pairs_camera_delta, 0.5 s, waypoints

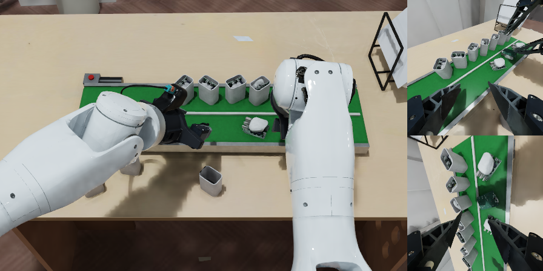R 162 -63 962, -1 5 100, -13 99 -5, 51. L -21 -27 952, 48 -8 87, 76 53 -37, 55. Camera 869, -2 -57 -82

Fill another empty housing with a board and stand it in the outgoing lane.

R: position x=-10 y=+7 z=+0 rotation rx=-7.6 ry=-7.1 rz=+7.2 grip=+1 | L: position x=+15 y=+55 z=-26 rotation rx=+0.7 ry=+1.4 rz=+0.3 grip=+1
